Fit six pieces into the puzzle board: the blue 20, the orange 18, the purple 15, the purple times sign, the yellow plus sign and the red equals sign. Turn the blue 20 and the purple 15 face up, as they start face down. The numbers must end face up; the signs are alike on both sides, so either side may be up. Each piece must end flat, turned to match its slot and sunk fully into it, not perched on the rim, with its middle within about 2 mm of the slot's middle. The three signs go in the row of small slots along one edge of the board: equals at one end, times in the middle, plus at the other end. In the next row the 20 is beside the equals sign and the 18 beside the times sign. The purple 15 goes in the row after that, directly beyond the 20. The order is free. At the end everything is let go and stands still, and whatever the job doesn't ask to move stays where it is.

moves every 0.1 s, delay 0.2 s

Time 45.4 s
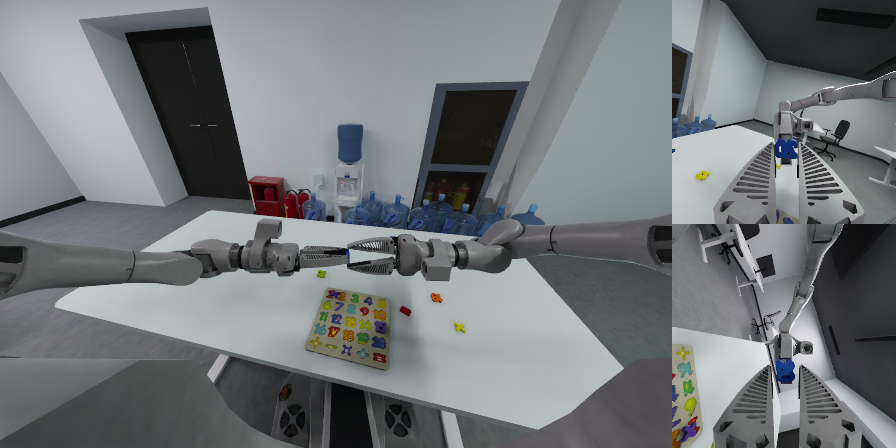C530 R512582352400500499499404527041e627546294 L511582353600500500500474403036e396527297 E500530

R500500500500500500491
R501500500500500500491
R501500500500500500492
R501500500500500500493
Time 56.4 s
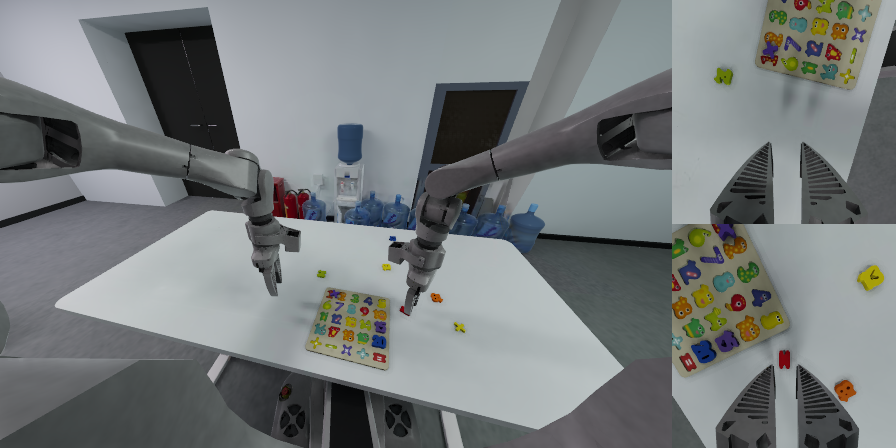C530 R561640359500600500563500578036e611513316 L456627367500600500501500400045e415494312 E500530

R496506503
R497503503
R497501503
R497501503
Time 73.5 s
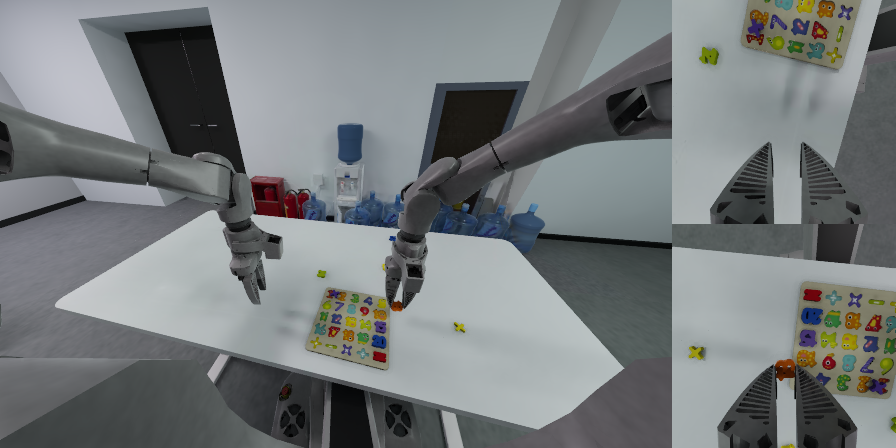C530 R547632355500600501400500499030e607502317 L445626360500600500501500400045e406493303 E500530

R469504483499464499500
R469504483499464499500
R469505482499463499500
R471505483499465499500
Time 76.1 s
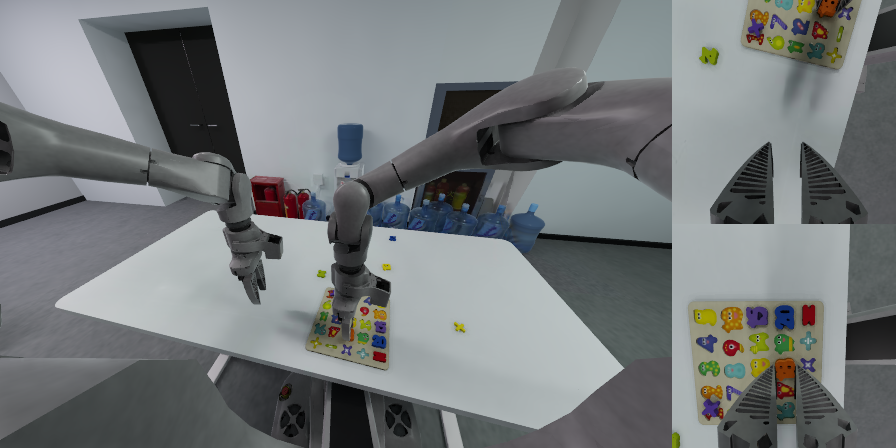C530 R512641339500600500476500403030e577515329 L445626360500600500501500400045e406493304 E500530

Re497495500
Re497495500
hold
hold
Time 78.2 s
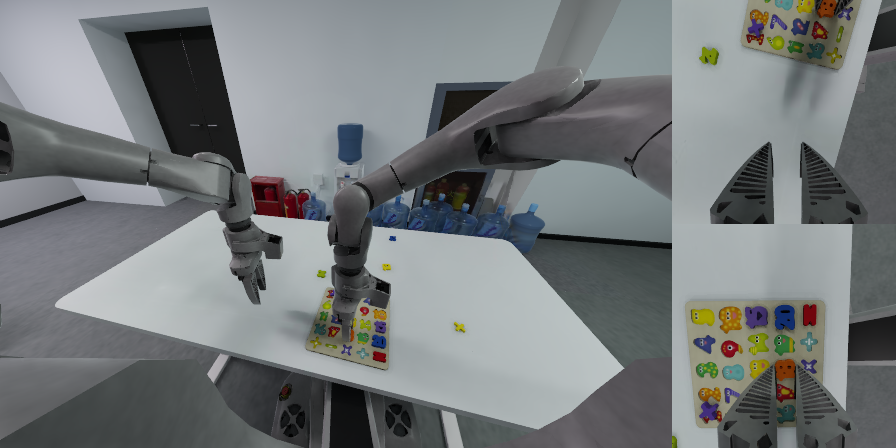C530 R513643340500600500476500403030e576515329 L445626360500600500501500400045e406493303 E500530

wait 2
R500501500500500500514 L499496500
R500501500500500500507 L497491500
L486488500
R500499500 L477488500
R500497500 L469494502
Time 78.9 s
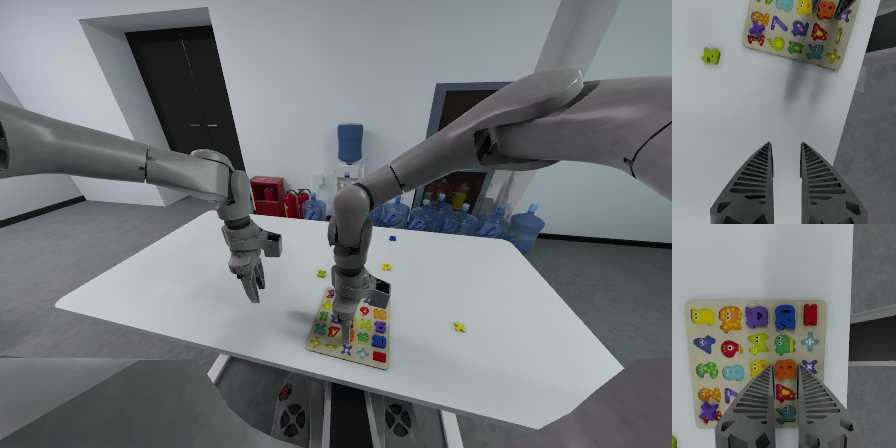C530 R513643340500600500476500403038e576515329 L443624359500600500501500400045e404492301 E500530

R500495500 L464501503
R503491500 L468505502
R506488499 L473505502
R517486500 L478505501
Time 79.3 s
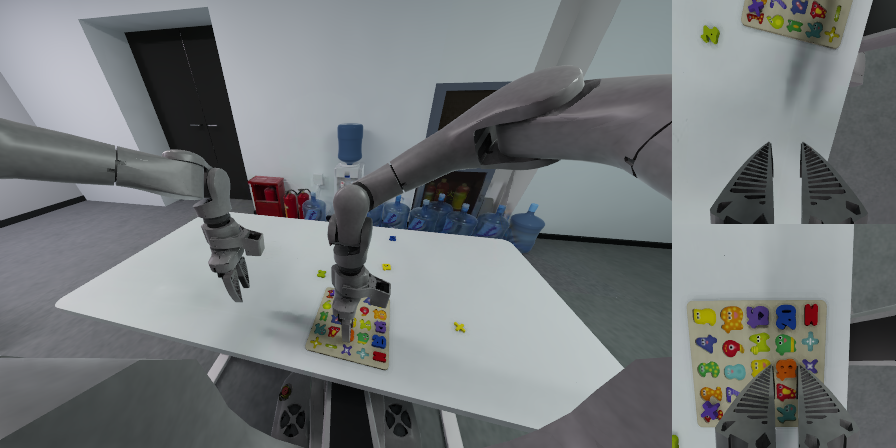C530 R513642340500600500477500403038e577514329 L430624359500600500501500400045e399493296 E500530

R527484502 L482505500
R544485505 L488504500
R555487505 L492502500
R562488506 L496501500
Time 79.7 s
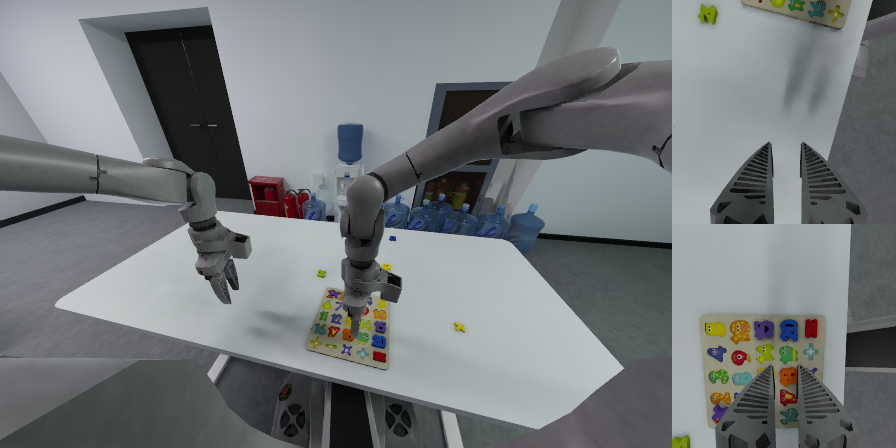C530 R523637341500600500477500403038e587510326 L423626360500600500501500400045e397495293 E500530

R565490506500502500500 L498500500e504493502
R567492506 Le505492502
R566493506 L501496504
R560494505500503501500 L501498502
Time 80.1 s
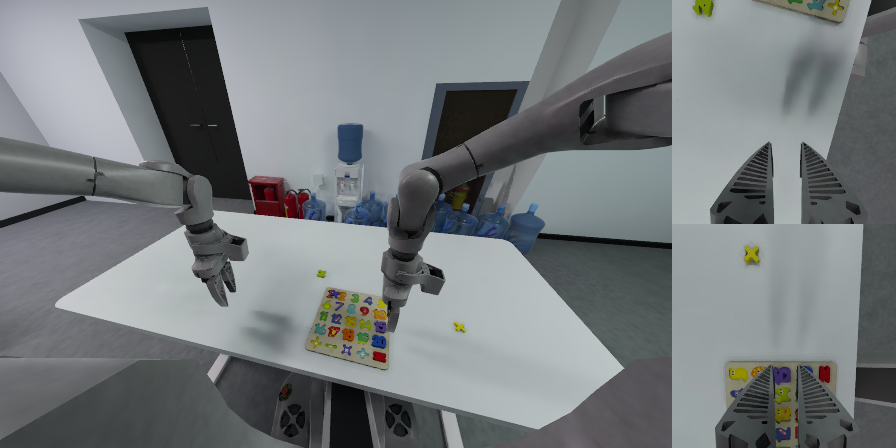C530 R550635343501600500477500403038e607506317 L422627359500600500501500400045e397494293 E500530

R553494506501503501500
R547496507
R542497506
R534498506
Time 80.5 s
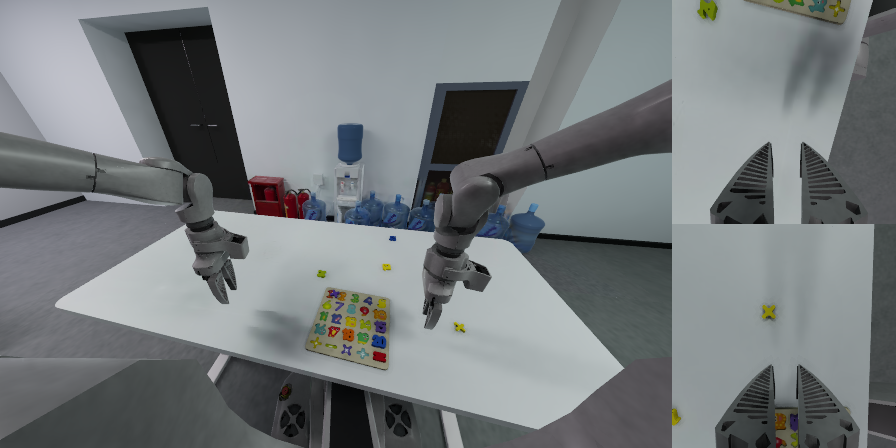C530 R574634345502600500475500403038e622505304 L422626360500600500501500400045e398493293 E500530

R529498507
R523500506 Le504494502
R518501505 Le504494502
R511502503 L500497503
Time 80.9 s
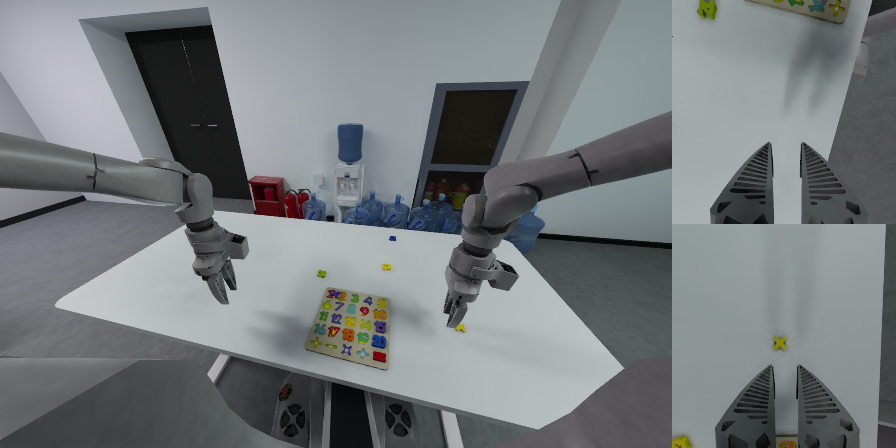C530 R588635346501600500475500403038e628504296 L422627359500600499501499400045e398493293 E500530

R506502502 L500500500
R502501501
hold
hold
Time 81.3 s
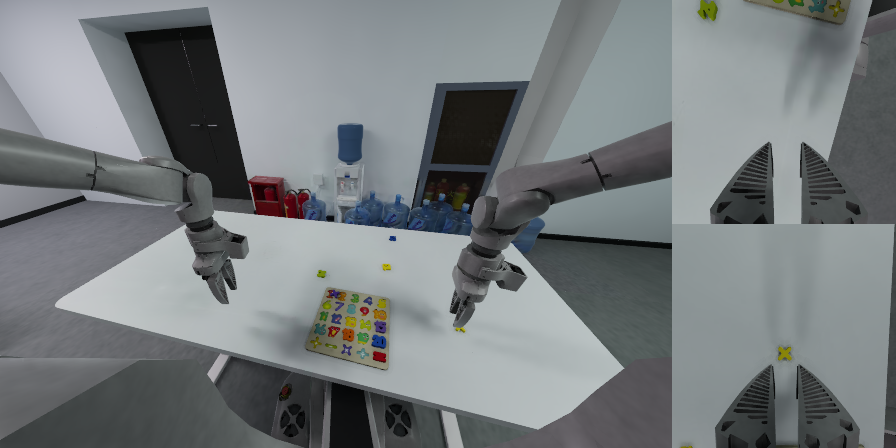C530 R591636347501600500475500403038e630505294 L422626360500600500501500400045e398492294 E500530

hold
hold
hold
R504503499
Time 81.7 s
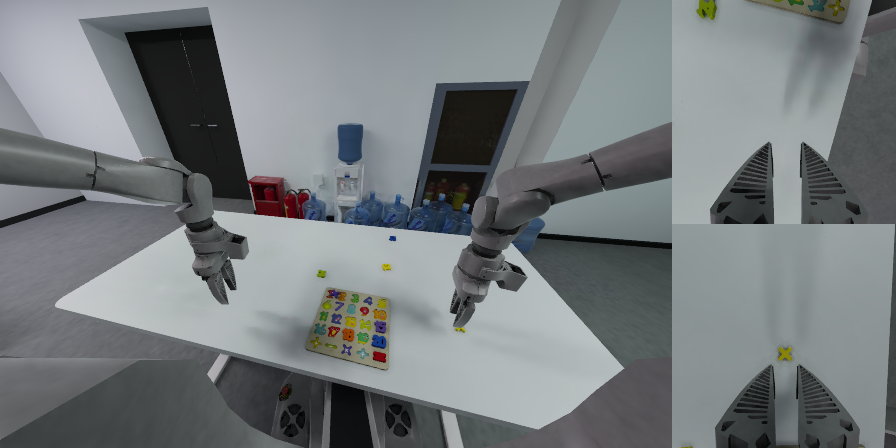C530 R591636347501600500474500403038e630505293 L422626360500600500501500400045e398492294 E500530

R509507498
R511511497
R509512498
R507512497e505515494
R505511497e505516494
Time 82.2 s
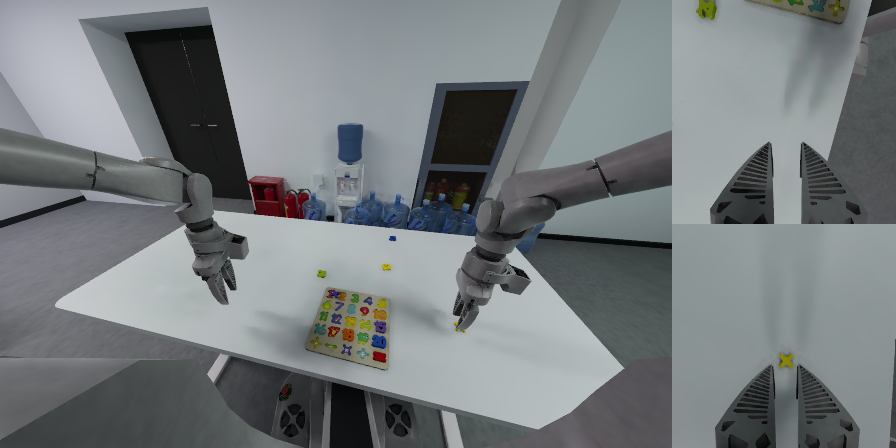C530 R595640347500600500475501403038e631507292 L422627360500600500501500400045e398492294 E500530

R503509495
R501506496
R501503500
R500502501
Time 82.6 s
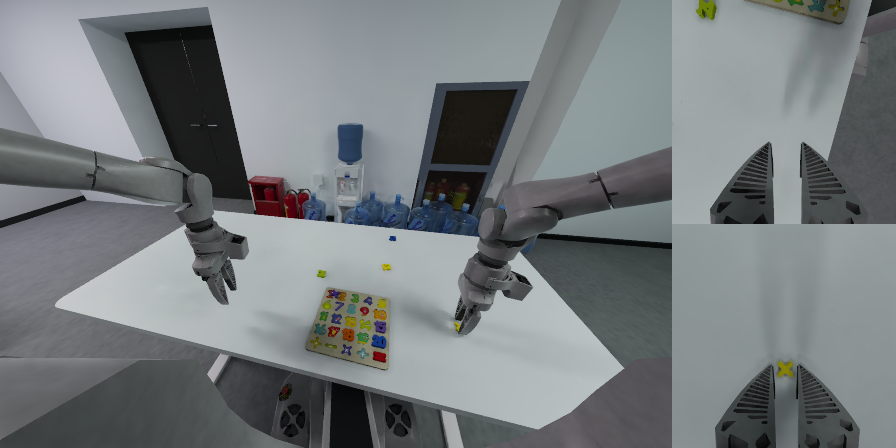C530 R596643346500600500474500403038e632510290 L422627360500600500501500400045e398492294 E500530

hold
Re501505498
Re501505498
R500501497
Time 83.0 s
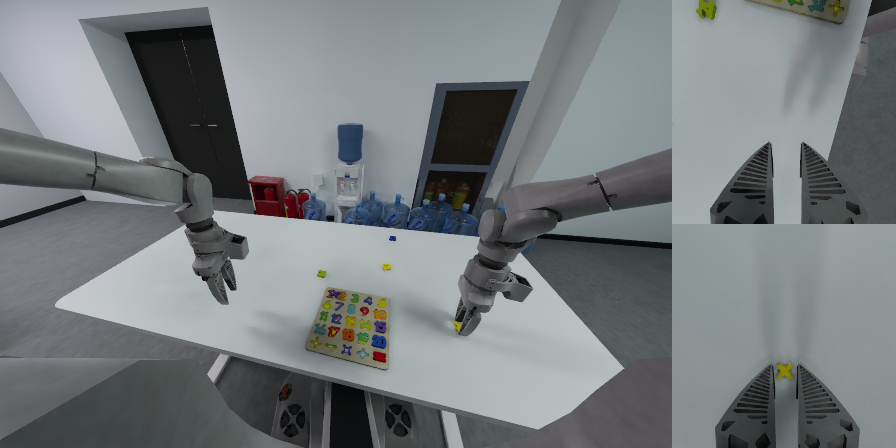C530 R596643347500600501475501403038e632511290 L422627360500600500501500400045e398492294 E500530

hold
hold
hold
hold
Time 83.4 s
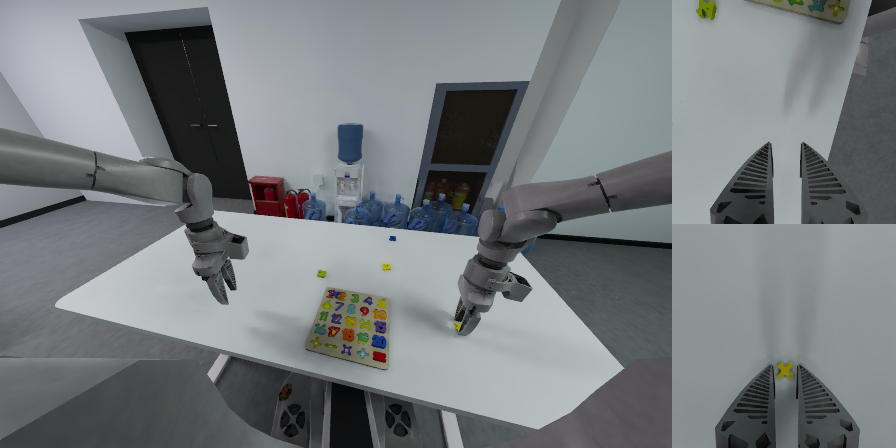C530 R596644346500600500474500403038e633512290 L422627360500600500501500400045e398492294 E500530

hold
hold
R500500500500500500495
R500500500500500500495
R501500500500500500491
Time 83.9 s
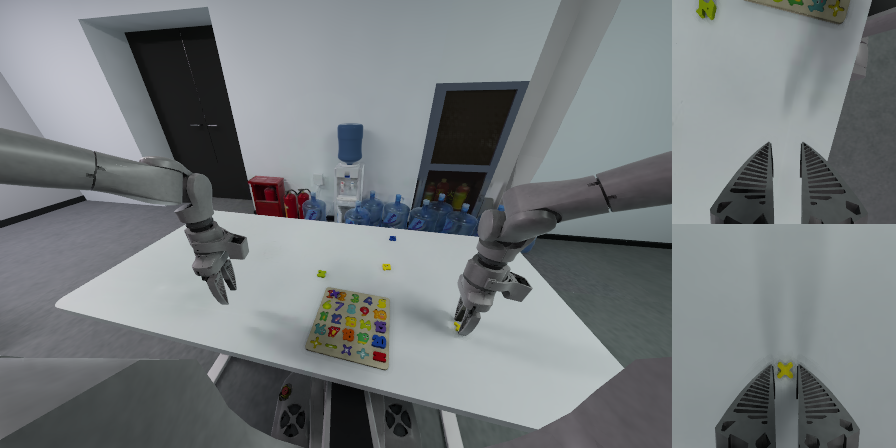C530 R596644346500600500474500403035e633512290 L422627360500600500501500400045e398492294 E500530

R501500500500500500491
R500500500500501500491
R500500500500501500491
R500500500500500500492
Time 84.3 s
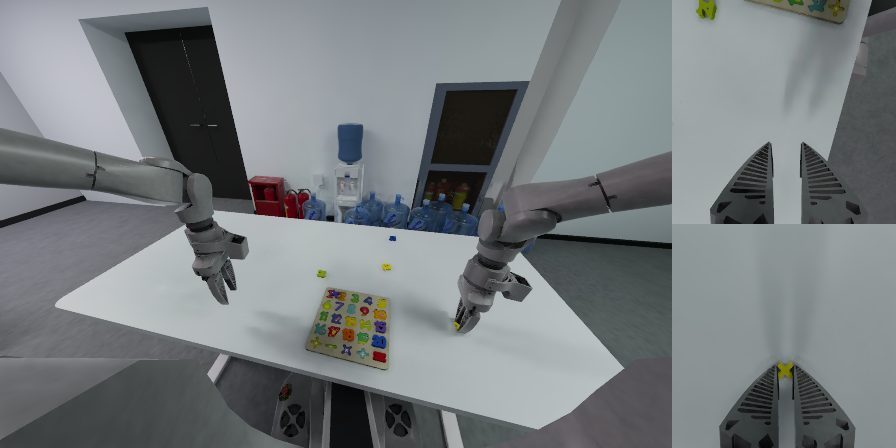C530 R596644346500600500474500403022e633512290 L422627360500600500501500400045e398492294 E500530

R500500500500500500493
R500500500500500501495
R500500500500500501506
R498495500
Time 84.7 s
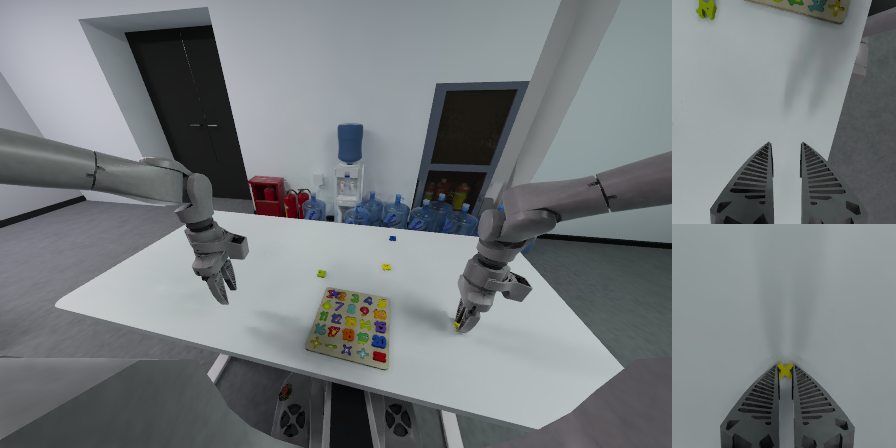C530 R596644346500600500474500403022e633512290 L422627360500600500501500400045e398492294 E500530

R496490499
R484485497500503500500
R473482496499505500500
R459485495500507499500
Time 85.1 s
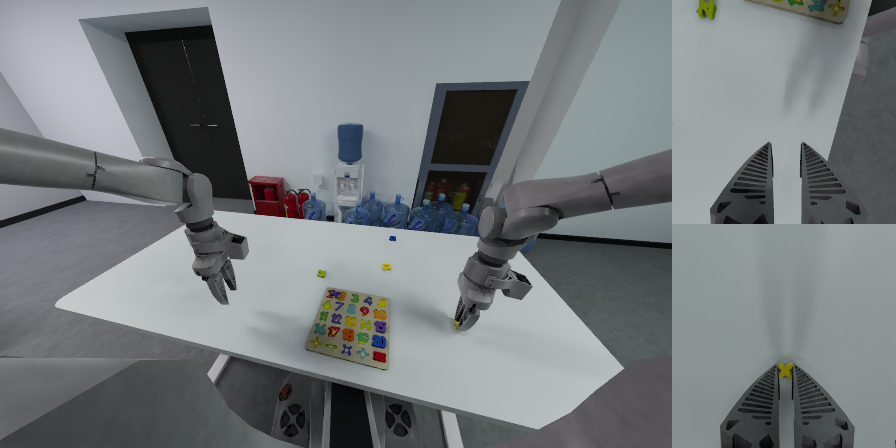C530 R593640346499600500472500404022e632511292 L422627360500600500501500400045e398492294 E500530

R450489492499510499500
R445495485498511499500
R441497486498512498500
R439500487498513498500e460496542
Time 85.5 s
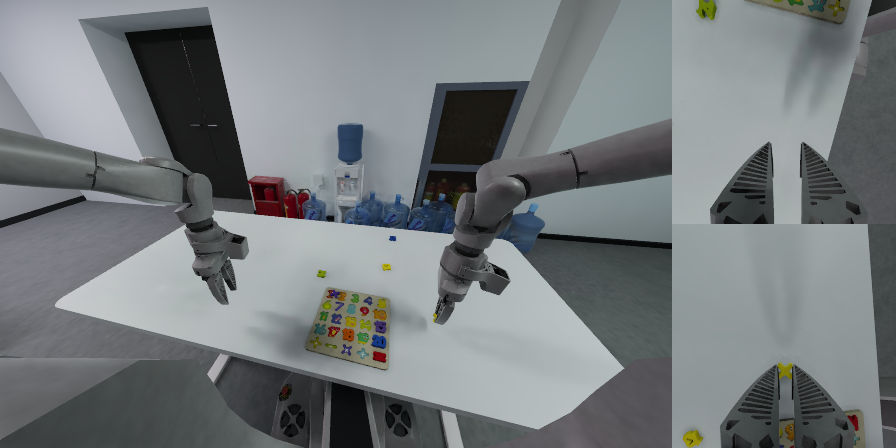C530 R572633345498600501458500409022e625511302 L422627360500600500501500400045e398492294 E500530

R433500490499513499500e454489541
R426498496501514499500e450489538
R427499497502514499500
R431502496501513500500
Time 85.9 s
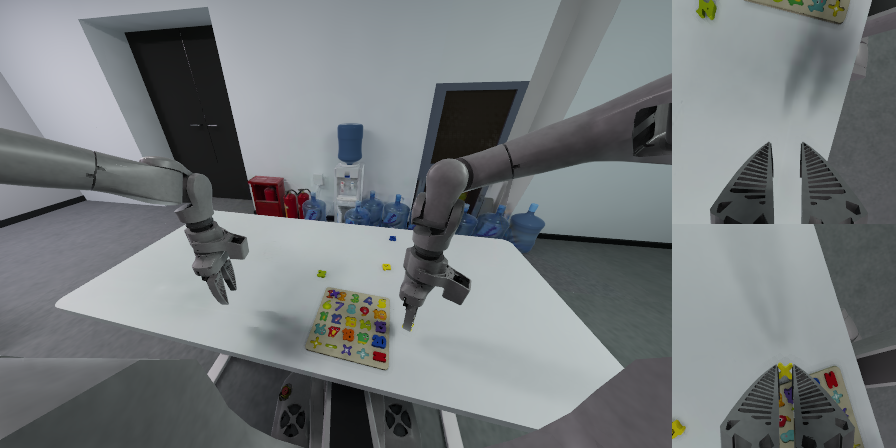C530 R547632339500600499441499419022e609510316 L422627360500600500501500400045e398492294 E500530

R432503496501513500500
R435504496501512500500
R438506495501511500500
R445507495501510500500
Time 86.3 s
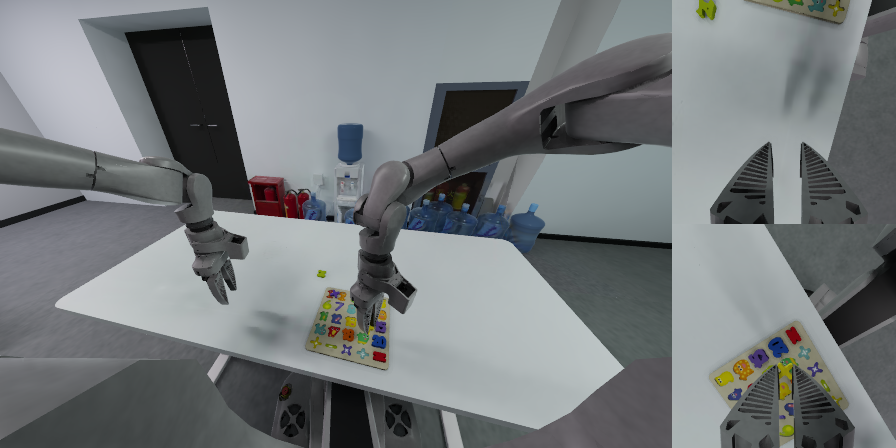C530 R520633337500600499426499433022e590509325 L422627360500600500501500400045e398492294 E500530

R450508495501509500500
R458508496500508500500
R463509496500506500500e472519502
R471510496500504500500e478518501
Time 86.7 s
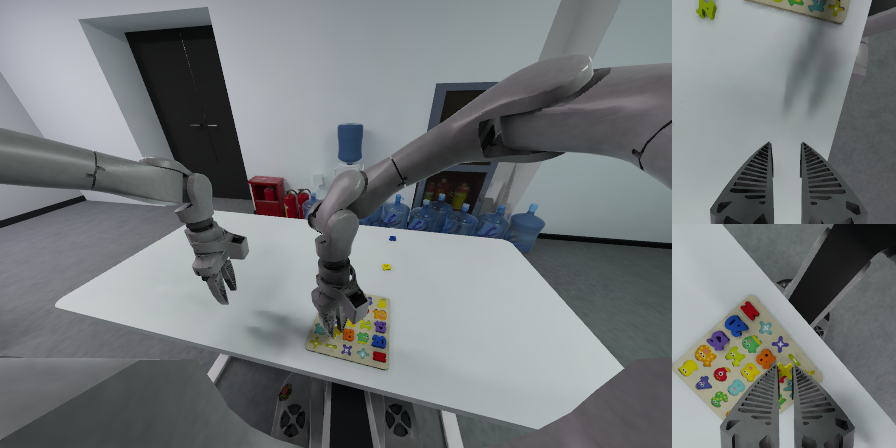C530 R500635335500600500417500444022e574513329 L422627360500600500501500400045e398492294 E500530

R478512495500504500500
R486509497
R491507498
R496504499
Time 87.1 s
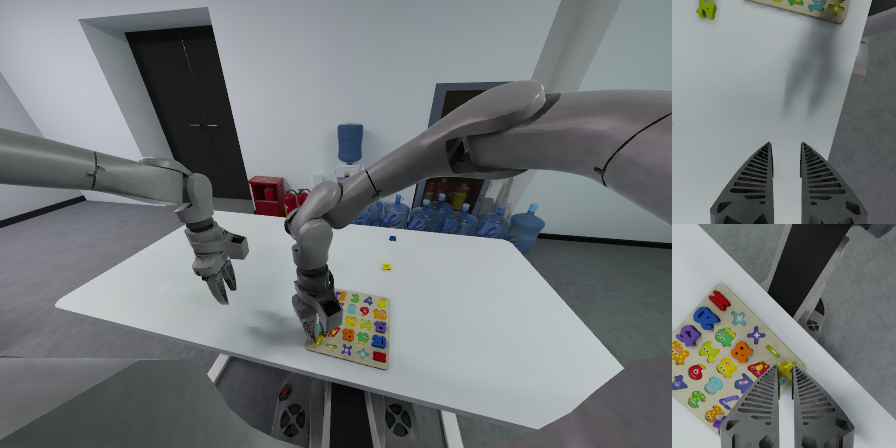C530 R491639334500600500415501448022e566518329 L422627360500600500501500400045e398492294 E500530

R498502500
hold
hold
hold
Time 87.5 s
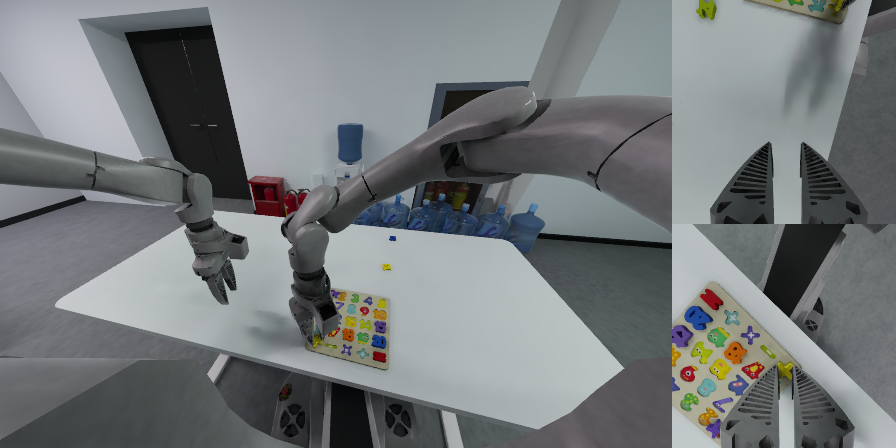C530 R490640334500600500415500448022e565520329 L422627360500600500501500400045e398492294 E500530

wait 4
R499501500500498500500
R499502500500497500500
R500503498499497500500
R501503499499497500500
R501503499
R501503499
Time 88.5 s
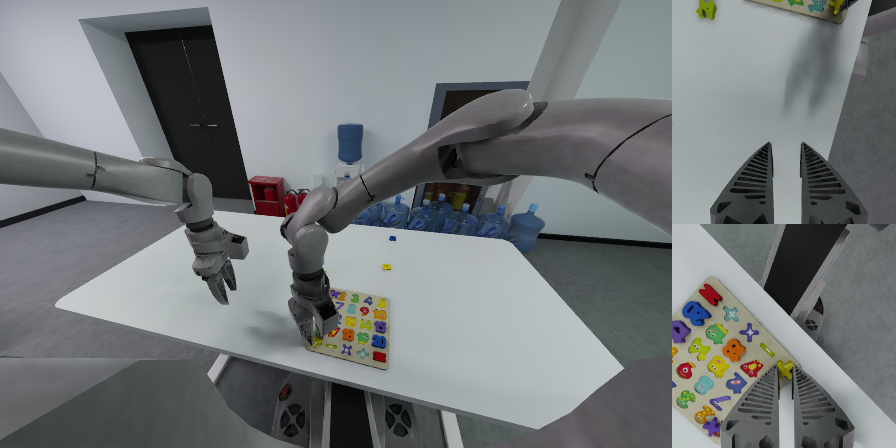C530 R490641334500600500416500445022e564520329 L422627360500600500501500400045e398492294 E500530

R502502499
R502502499
R502501499
R503501499
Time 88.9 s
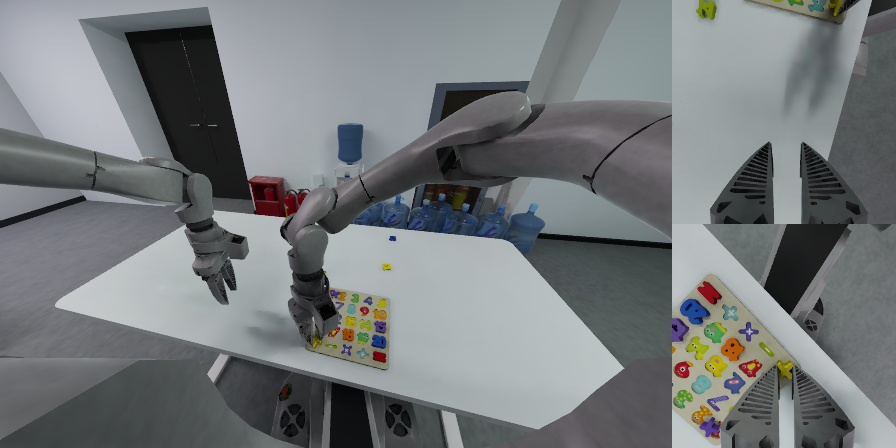C530 R490641334500600500417500445022e564521329 L422627360500600500501500400045e398492294 E500530

R503501500
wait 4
R500500500
R501501500
hold
R500502500
R499502499
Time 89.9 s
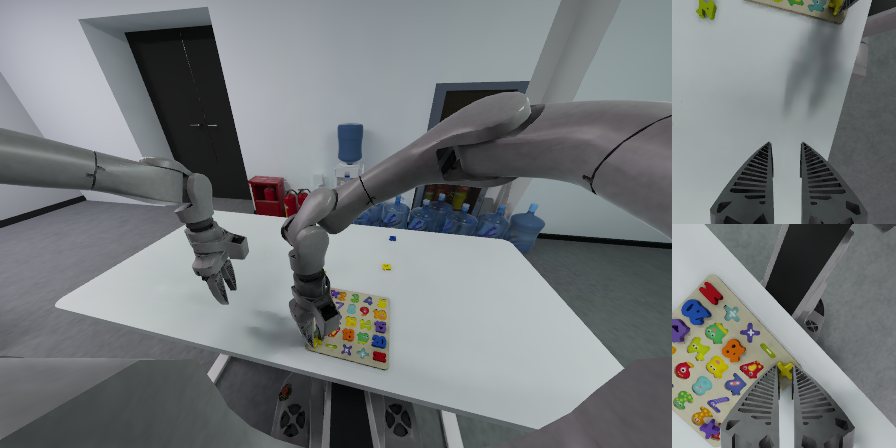C530 R490642334500600500417500444022e564521329 L422627360500600500501500400045e398492294 E500530

R500502499
R500502499
R499502499
R499502499
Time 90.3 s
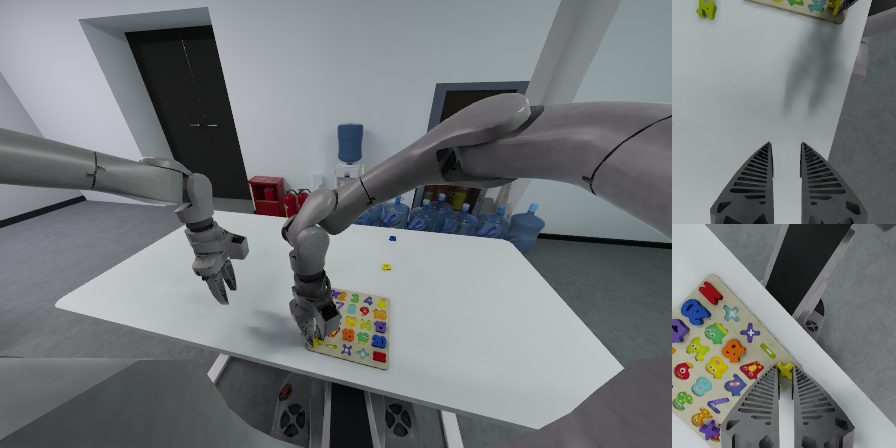C530 R490642334500600500417500444022e564521329 L422627360500600500501500400045e398492294 E500530

R499502499
R499502499
R499502499
R499502499
R499502499
R499502499
R500502499
R500502499
R499502499
R499501499
R499499498
R499499498
R499498499
R499498499
R499498499
R499498499
R499498500
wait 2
